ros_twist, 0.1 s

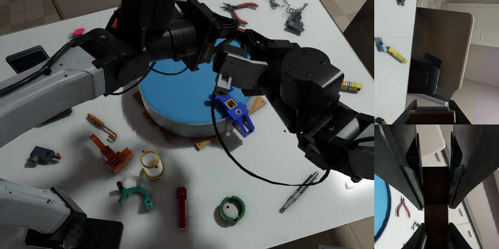R 328 -22 274, 88 46 -13, 28 -29 91, 19. L 342 13 281, 59 -70 -40, 28 -29 91, 25. Camera -88 -1 737, 46 12 -88, 13 -99 -7

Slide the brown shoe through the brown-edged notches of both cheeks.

right_twist: {linear: {x: 0.003, y: 0.004, z: 0.002}, angular: {x: 0.00, y: 0.00, z: 0.00}}
right_gripper: {position: 0.032}
left_twist: {linear: {x: -0.001, y: 0.000, z: -0.011}, angular: {x: 0.00, y: 0.00, z: 0.00}}
left_gripper: {position: 0.013}
